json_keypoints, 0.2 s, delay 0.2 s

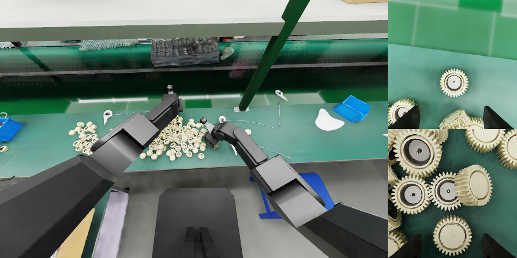R 522 -59 27, 28 31 -91, 77 -64 1, 49. L 684 139 69, 43 7 -90, 17 -99 0, 50. Base. Camera 218 24 645, 50 0 -87, 0 -100 0
{"right": {"points": [489.2, -96.5, 135.7, 496.0, -36.7, 26.3, 548.8, -80.9, 27.1]}, "left": {"points": [632.3, 130.8, 176.8, 689.6, 104.9, 68.8, 677.6, 173.9, 68.6]}, "base": [0.0, 0.0, 0.000]}

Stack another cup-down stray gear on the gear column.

{"right": {"points": [493.7, -94.5, 124.7, 509.8, -43.1, 15.2, 543.2, -71.2, 15.7]}, "left": {"points": [632.3, 130.9, 177.1, 689.6, 104.7, 69.0, 677.5, 174.3, 68.8]}}
